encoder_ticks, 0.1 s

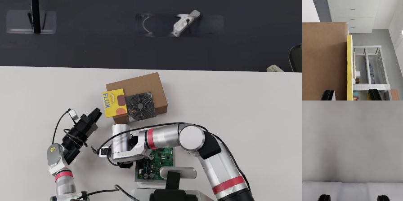R joints -112 -4 92 -73 92 -70 95, 247 151 120, 0 0 -100, 100 1 0, 48. L joints -24 24 21 -54 -51 -62 -61, 437 299 116, 82 -57 0, 0 0 100, 33. Camera 59 33 1261, 36 2 -93, 4 -100 -1
778,1999,3097,1223,3095,1252,3131,48,1779,2317,2286,1428,1467,1341,1350,33

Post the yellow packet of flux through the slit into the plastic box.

767,1943,3091,1138,3106,1290,3165,34,1779,2317,2286,1428,1467,1341,1350,32
